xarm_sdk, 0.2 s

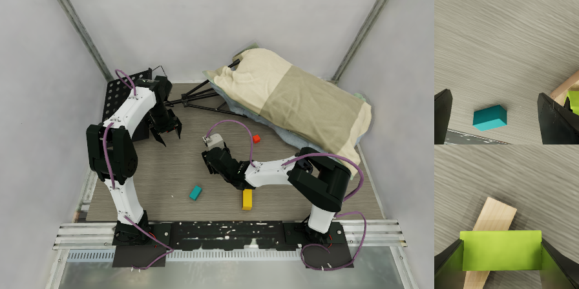R 283 45 42, 74 39 -55, 48 -88 3, 50. L 337 213 114, -1 0 -100, 51 -86 -1, 62. Camera -111 12 854, 49 2 -87, -1 -100 -3
right.set_servo_cartesian([282.7, 44.7, 42.0, 176.8, -56.8, 31.3])
right.set_gripper_position(489)
left.set_servo_cartesian([337.3, 213.3, 114.3, -179.7, 0.5, 30.6])
left.set_gripper_position(603)

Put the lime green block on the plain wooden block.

right.set_servo_cartesian([285.3, 57.7, 55.5, 179.0, -59.1, 30.0])
right.set_gripper_position(379)
left.set_servo_cartesian([337.2, 213.3, 114.3, -179.7, 0.5, 30.6])
left.set_gripper_position(607)
